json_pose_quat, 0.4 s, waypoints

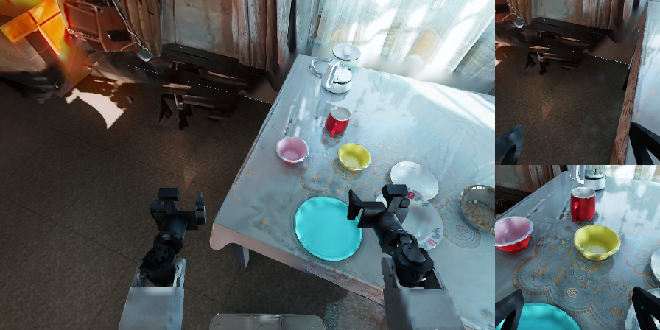R 448 -250 163, 94 0 -35, 0 -100 0, 89. L 446 253 144, 93 1 -37, 1 -100 0, 89. Base. Head 0 57. Camera 154 58 763, 54 3 -84, 1 -100 -2
{"right": {"position": [0.448, -0.250, 0.163], "rotation": [0.001, 0.822, 0.002, 0.569], "gripper": 0.089}, "left": {"position": [0.446, 0.253, 0.144], "rotation": [0.005, -0.827, -0.002, -0.562], "gripper": 0.089}, "base": [0.000, 0.000, 0.000], "head": [0.000, 0.999]}

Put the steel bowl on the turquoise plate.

{"left": {"rotation": [0.005, -0.828, -0.003, -0.561], "gripper": 0.090}, "base": [0.020, -0.003, 0.030]}
